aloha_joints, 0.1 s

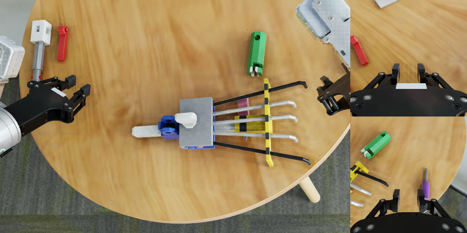R joints 73 45 -103 -75 76 22 1, 567 -208 51, 53 32 -78, 58 -81 7, 25. L joints -54 46 87 -77 -69 12 8, 561 193 37, 66 -31 -69, -47 -88 -6, 25. Camera 309 -208 715, 28 31 -91, 10 -95 -29
[-0.938, 0.811, 1.523, -1.348, -1.205, 0.211, 0.135, 0.35, 1.272, 0.792, -1.792, -1.303, 1.330, 0.377, 0.021, 0.37]

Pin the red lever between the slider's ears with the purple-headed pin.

[-0.884, 0.784, 1.479, -1.355, -1.268, 0.169, 0.308, 0.36, 1.194, 0.832, -1.750, -1.272, 1.408, 0.268, -0.020, 0.38]
